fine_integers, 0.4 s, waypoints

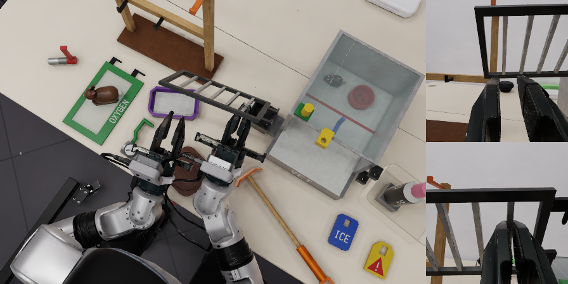R 343 25 239, 80 13 59, 12 -99 6, 5. L 281 124 188, 90 16 40, 14 -99 6, 17. Camera 145 -36 849, 20 12 -97, 52 -85 0
34290,2486,23911,-13785,-1649,-27247,492,28115,12372,18751,-16675,-2036,-25525,1686

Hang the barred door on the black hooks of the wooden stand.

34137,2645,24020,-13743,-1696,-27284,0,28992,12544,19144,-16644,-2054,-25576,1622
